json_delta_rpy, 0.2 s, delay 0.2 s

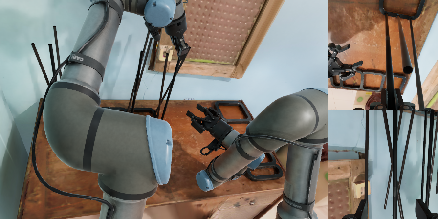R 525 -197 262, 81 58 0, -58 81 0, 66. L 615 -113 460, 7 -42 -91, 99 17 0, 12. Camera -110 198 920, 67 -28 -69, -20 -96 20

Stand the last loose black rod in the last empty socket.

{"right": {"position": {"x": -0.5, "y": -0.1, "z": -0.5}, "rotation": {"roll": 0.0, "pitch": 0.1, "yaw": -0.2}, "grip": 0.75}, "left": {"grip": 0.00}}
